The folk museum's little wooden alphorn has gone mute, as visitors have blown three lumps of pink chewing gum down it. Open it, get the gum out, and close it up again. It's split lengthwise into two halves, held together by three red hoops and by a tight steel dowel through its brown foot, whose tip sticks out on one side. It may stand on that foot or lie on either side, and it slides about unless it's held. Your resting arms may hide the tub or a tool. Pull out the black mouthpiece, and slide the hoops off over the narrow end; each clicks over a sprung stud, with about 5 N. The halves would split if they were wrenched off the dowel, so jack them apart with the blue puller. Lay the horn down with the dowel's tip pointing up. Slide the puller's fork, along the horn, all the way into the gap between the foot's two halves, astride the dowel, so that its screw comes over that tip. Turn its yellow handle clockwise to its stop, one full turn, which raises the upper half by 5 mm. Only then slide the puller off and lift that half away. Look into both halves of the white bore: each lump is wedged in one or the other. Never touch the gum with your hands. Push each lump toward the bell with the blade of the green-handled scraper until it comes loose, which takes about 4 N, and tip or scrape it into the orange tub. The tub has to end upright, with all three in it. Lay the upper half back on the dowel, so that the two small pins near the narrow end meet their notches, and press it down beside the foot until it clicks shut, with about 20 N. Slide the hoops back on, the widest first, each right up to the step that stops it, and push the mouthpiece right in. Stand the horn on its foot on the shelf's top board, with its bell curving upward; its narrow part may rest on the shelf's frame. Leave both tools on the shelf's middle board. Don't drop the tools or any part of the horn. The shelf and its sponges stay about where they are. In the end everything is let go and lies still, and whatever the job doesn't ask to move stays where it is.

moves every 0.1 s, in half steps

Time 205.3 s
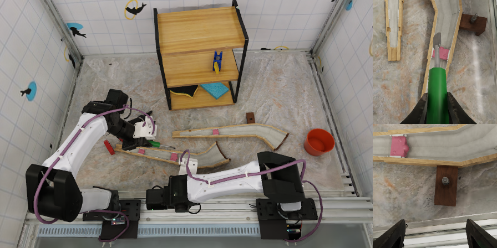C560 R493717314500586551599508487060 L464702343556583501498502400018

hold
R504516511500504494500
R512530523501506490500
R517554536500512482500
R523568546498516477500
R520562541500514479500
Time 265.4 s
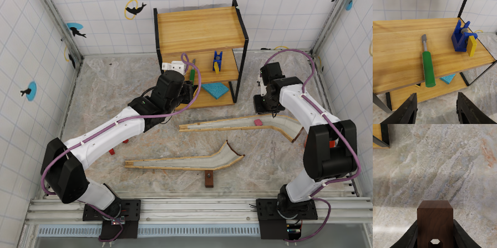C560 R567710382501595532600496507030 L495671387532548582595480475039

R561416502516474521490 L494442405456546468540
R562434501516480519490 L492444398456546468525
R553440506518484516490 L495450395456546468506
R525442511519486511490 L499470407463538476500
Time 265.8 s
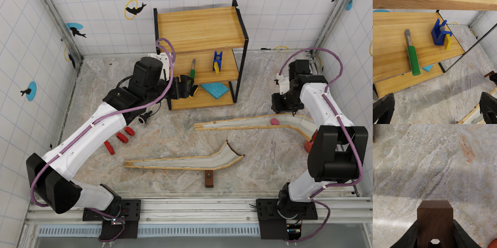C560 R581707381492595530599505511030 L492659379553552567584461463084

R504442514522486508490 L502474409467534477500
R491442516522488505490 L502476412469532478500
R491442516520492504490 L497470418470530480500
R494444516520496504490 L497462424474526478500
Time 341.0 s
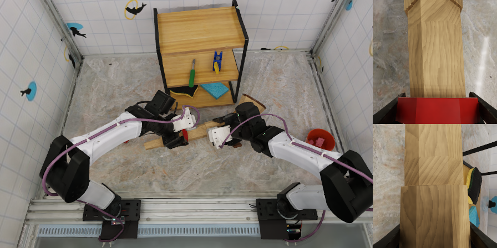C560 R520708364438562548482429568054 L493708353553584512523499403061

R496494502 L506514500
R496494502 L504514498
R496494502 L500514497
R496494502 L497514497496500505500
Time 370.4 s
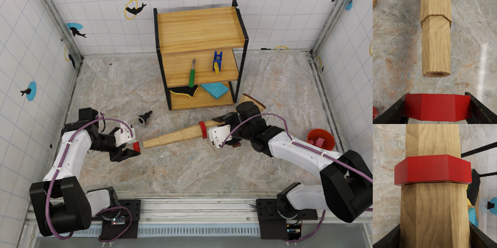C560 R519707364437561548483429568054 L451707342568571518526500403052

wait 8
L505502507499496502500
L509500511497494503500
L518500516496490505500
L523500520498488506500
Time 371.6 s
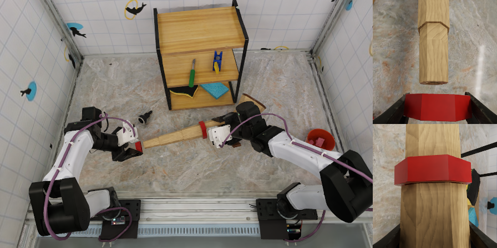C560 R519707364437561548483429568054 L454707342568571517526498403052

L523500522499488510500
L520502523500486513500
L517506523498486514500
L519504524500488516500
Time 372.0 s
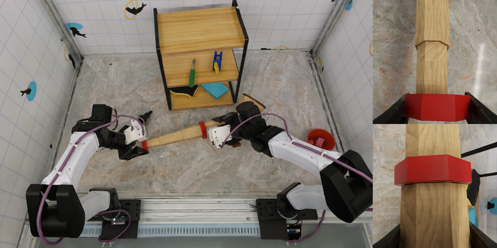C560 R519707364437561548483429568054 L459707343565574516527497404052

L520502525500488516500
L522500527503490515500
L512500523501490511500
L510502522501490508500
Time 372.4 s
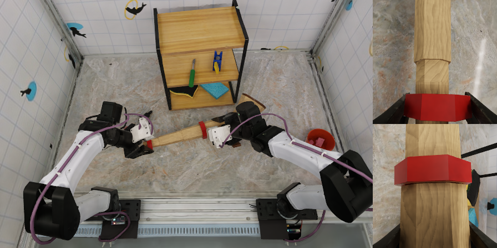C560 R519707364436561547483429568054 L463707344560578515528498404052

L511502520501492508500
L516500521501494508500
L514500520502494507500
L513500519503496505500
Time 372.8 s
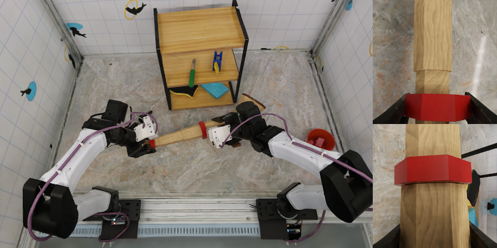C560 R519707364436561547483429568054 L465707344558580514528497404052

L516500519503496505500
L516500519
L514498517
L513498516
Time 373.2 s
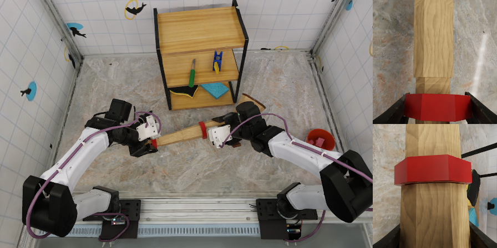C560 R519707364437561547483429568054 L466707345556582514528498404052

L508498515
L508498515
L507498514
L507498514
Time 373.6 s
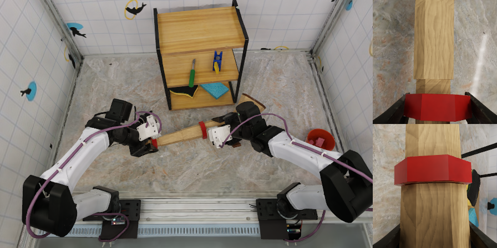C560 R519707364437561547483429568054 L466707345556582515529498404052

L507498514
L504498511
L501498508
L499498507
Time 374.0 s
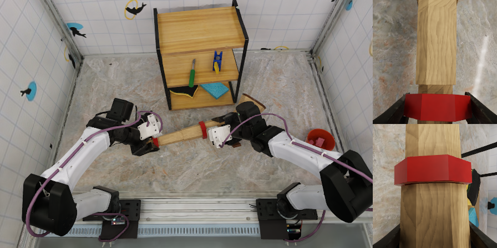C560 R519707364437561547483429568054 L467707346556581516529498404052

L499498504
L497500503
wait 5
L500502500500502500500
L502502501
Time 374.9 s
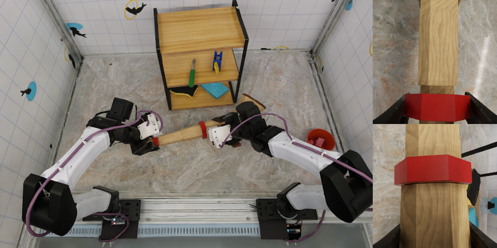C560 R519707364437561548483429568054 L467707347556581516529499404052

L506502502499504502500
L509500502
L510500501499506502500
L511500499499506502500
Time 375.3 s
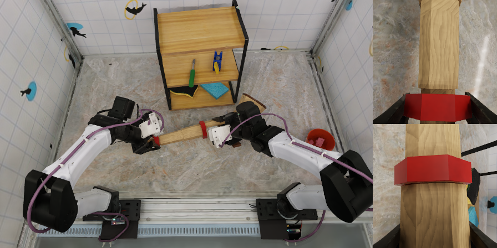C560 R519707364437561548483429568054 L468707348556582515528498404052

L511500499500506500500
L510500498500506500500
L507498498
L505498497
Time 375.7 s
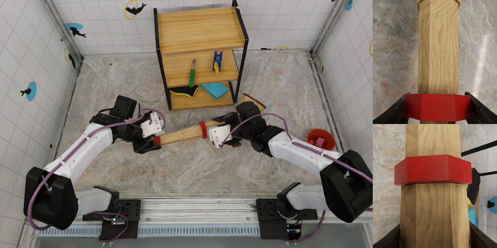C560 R519707364437561548483429568054 L469707348556582514527498404052

L504500498498504499500
L505502497
L504506495496504502500
L504510495494504500500
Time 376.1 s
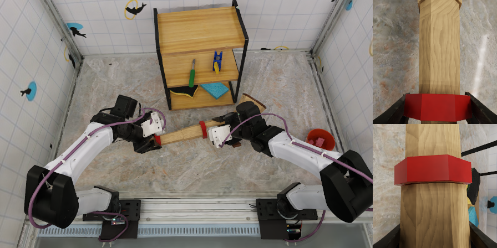C560 R519707364437561548483429568054 L469707348556582513527497404052

L502510494494504500500
L501510493494504500500
L501508493
L501508493
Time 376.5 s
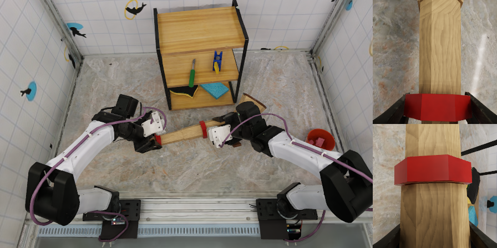C560 R520707364438561549483429568054 L469708348555582512527496404052

L504506493
L507506492497506500500
L511506493496508502500
L514506496496508502500
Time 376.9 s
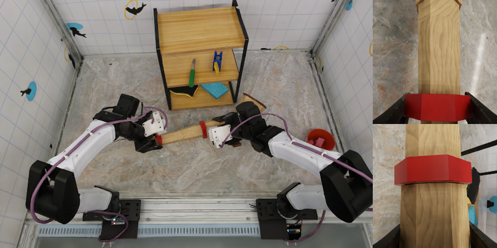C560 R520707364438561549483429568054 L471708348555583511526496403052

L514506496496508502500
L514506496496508502500
L512506495496508502500
L510506495496506502500
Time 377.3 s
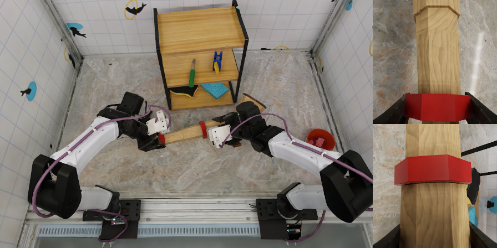C560 R519707364438561548483429568054 L473708349555583509523495403052

L505506494
L502506494
L501506493
L501506493
L501506493
L501506493
L501506493
L501504493
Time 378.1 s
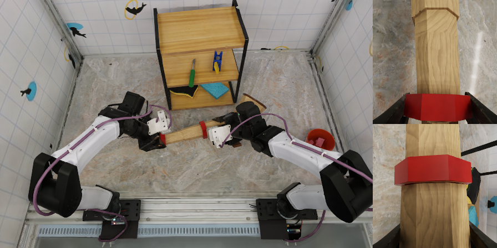C560 R520707364438562548483429568054 L473708349555583508522495403052

L500504494
L500502494
L500502494
L498502496
hold
L507498504504498493500
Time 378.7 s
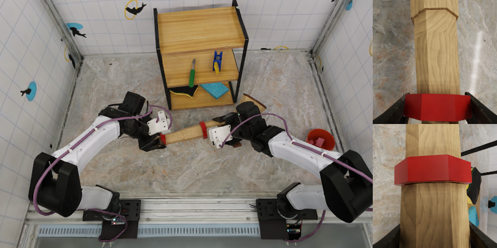C560 R520707364438562548483429569054 L473708349555583508521495402052

L515494510509494484500
L521490513512490476500
L528488516516486469500
R497496500 L531486513515484468500
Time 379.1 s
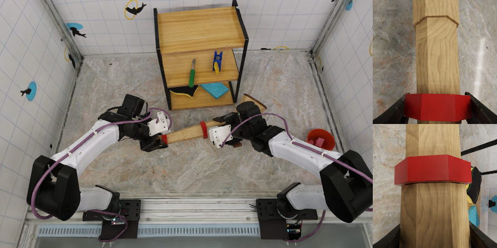C560 R520707364438562548483430569054 L476709350561578513523498403052

R497496500 L534488513513486469500
L536490513509488474500
L539492513505490478500
L535494509503494484500
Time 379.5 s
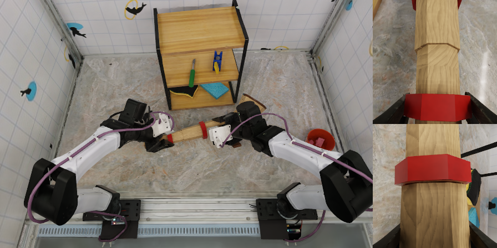C560 R519707364436561547483429569054 L481708351568571518525500403052

L529500506500494487500
R505502504 L517506504498494490500
R506504505501504496490 L507508504498494493500
R507504504501504496490 L500510500497494495522
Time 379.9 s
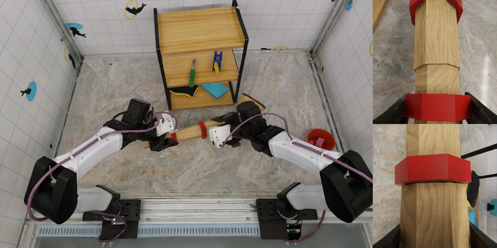C560 R519706364435560547483429568054 L484707351570569518525501403056

R506504502501504496490 L498510499495494496522
R506506502501504496490 L498510499495494496513
R509508502500504494490 L499506502497494495500
R510506503500504494490 L499506502498496496500
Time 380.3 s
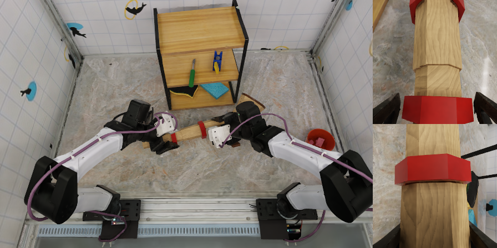C560 R518706364436560547483428568054 L485708352570568519526500404073

R509506502 L498504499
R506506502 L484504488496502502500
R506504502 L470504480495506503500
R504504501 L461502477495508506500
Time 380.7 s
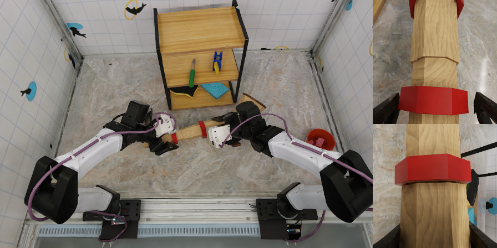C560 R519706364437561548483428568054 L483709351570569518527497404073

R503504500 L459498478499508507500
L463494476502510507500
L469490478503510505500
L476490482503510503500
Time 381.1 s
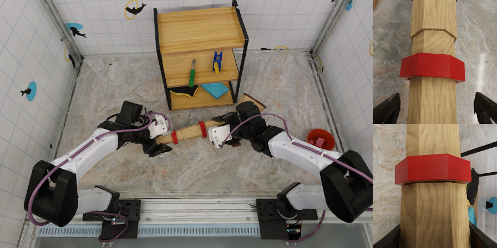C560 R519707364437561548483428568054 L478710349568571516526496404073

L479488487503508503500
L481486492506506502500
L480482496507504501500
L480478499507504501500
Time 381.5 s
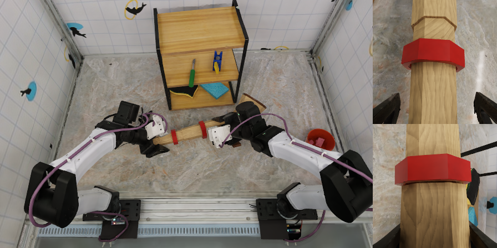C560 R519707364437561548483429568054 L475710349568572516526496404073

L484480497507504501500
L491482495506506500500
L495480496507506498500
L497480497507506498469
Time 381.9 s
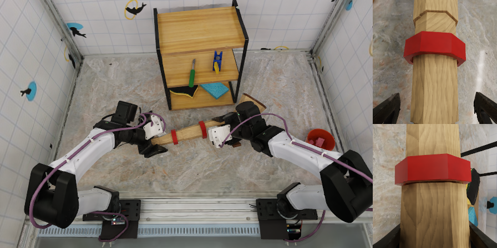C560 R519707364437561548483429568054 L474710349567572515526496404066

L496480499507506498469
L497480497506506500485
L497482500506504500500
L500484500
